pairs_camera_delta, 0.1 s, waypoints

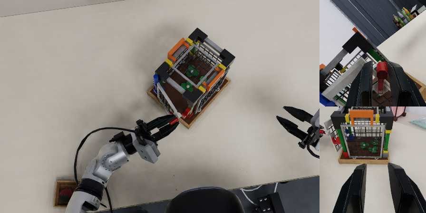R 282 18 791, -72 -52 46, 65 -73 21, 25. L 33 35 849, 88 -47 0, 41 77 49, 17. Camera 938, 0 -29 -96

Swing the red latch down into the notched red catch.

R: position x=+0 y=+0 z=-1 rotation rx=-0.5 ry=-0.3 rz=+0.4 grip=+1 | L: position x=-6 y=+4 z=+0 rotation rx=-1.0 ry=-0.4 rz=+0.6 grip=-1
